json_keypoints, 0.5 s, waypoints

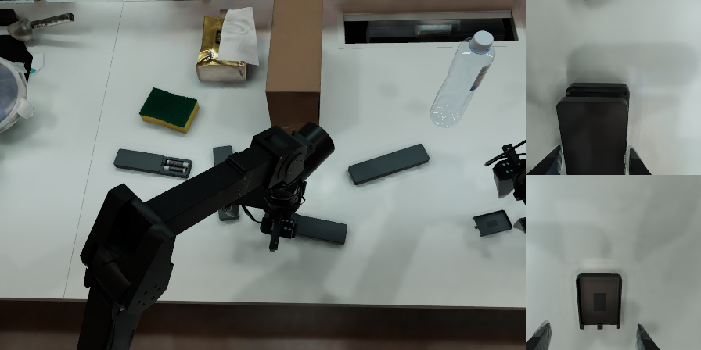R 318 -360 58, -2 0 -100, -97 -26 2, 53. L 308 23 31, -2 1 -100, 98 -20 -2, 37. Camera -1 4 864, 43 7 -90, 3 -100 -6
{"right": {"points": [320.3, -360.5, 177.8, 353.2, -350.8, 57.1, 282.2, -369.6, 58.5]}, "left": {"points": [309.6, 22.0, 150.6, 335.6, 17.2, 30.1, 279.8, 28.5, 31.1]}}

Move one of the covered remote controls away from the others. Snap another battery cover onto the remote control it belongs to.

{"right": {"points": [320.4, -360.6, 177.7, 353.5, -350.7, 57.0, 281.9, -369.7, 58.6]}, "left": {"points": [311.7, 23.9, 148.4, 332.2, 20.3, 28.0, 287.2, 29.2, 28.8]}}
